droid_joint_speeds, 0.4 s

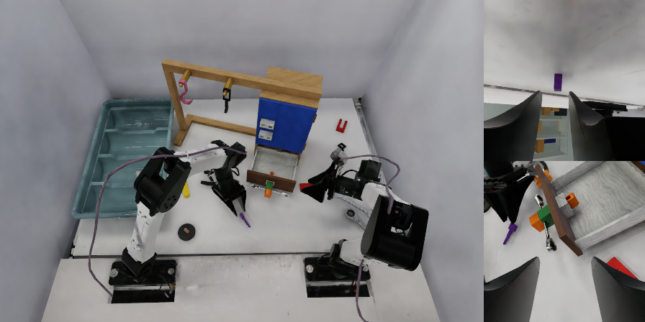R joints -21 79 30 -16 -75 -40, 256 -236 106, 46 86 -24, 76 -52 -39, 59. L joints -42 123 85 -61 22 -73, 199 4 32, -36 -19 -91, 55 -83 -4, 32. Camera -167 10 942, 53 -2 -85, -2 -100 1

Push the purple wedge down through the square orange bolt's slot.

[0.00, 0.00, 0.00, 0.00, 0.00, 0.00, 0.36, 0.01, 0.00, 0.00, -0.01, 0.01, 0.01, 0.65]
